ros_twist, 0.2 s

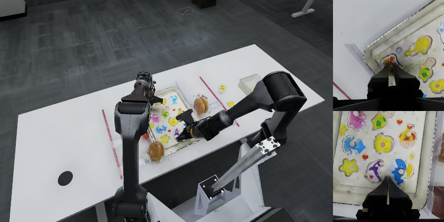R 199 -31 24, 35 4 -93, 12 -99 1, 0. L 432 80 27, 13 -1 -99, -52 -85 -7, 11. Camera -97 217 748, 52 -24 -82, -43 -90 0

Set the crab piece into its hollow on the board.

right_twist: {linear: {x: 0.000, y: 0.000, z: 0.000}, angular: {x: 0.00, y: 0.00, z: 0.00}}
right_gripper: {position: 0.000}
left_twist: {linear: {x: 0.000, y: 0.000, z: 0.003}, angular: {x: 0.00, y: 0.00, z: 0.00}}
left_gripper: {position: 0.000}
